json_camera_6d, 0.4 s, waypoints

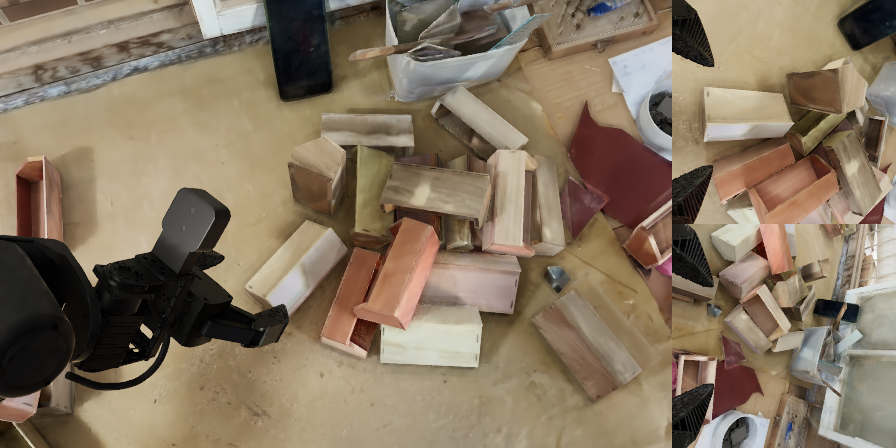R 395 29 785, -55 -34 76, 74 -63 25, 95. L -91 70 895, 45 -6 89, 76 55 -35, 95. Camera 944, 0 -35 -94
{"right": {"position": [0.395, 0.029, 0.785], "rotation": [-0.392, -0.698, -0.599, 0.737, -0.628, 0.250], "gripper": 0.095}, "left": {"position": [-0.091, 0.070, 0.895], "rotation": [0.467, -0.833, -0.297, 0.758, 0.550, -0.350], "gripper": 0.095}}

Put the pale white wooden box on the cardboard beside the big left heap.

{"right": {"position": [0.395, 0.029, 0.785], "rotation": [-0.392, -0.698, -0.599, 0.737, -0.628, 0.250], "gripper": 0.095}, "left": {"position": [-0.054, 0.069, 0.969], "rotation": [0.470, -0.831, -0.298, 0.753, 0.553, -0.357], "gripper": 0.095}}
